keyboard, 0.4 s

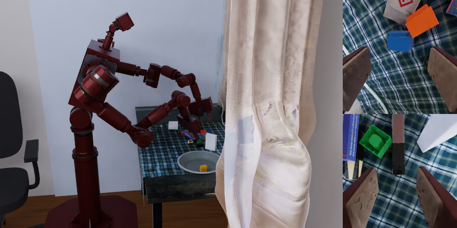R 130 779 1768, 36 90 23, 53 0 -85, 33. L 209 769 1970, 33 94 -11, -89 35 30, 50. Camera 850, 0 34 94, 100 0 0

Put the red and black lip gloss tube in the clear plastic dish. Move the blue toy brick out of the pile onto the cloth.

R> x2 L> d2 f3 s1
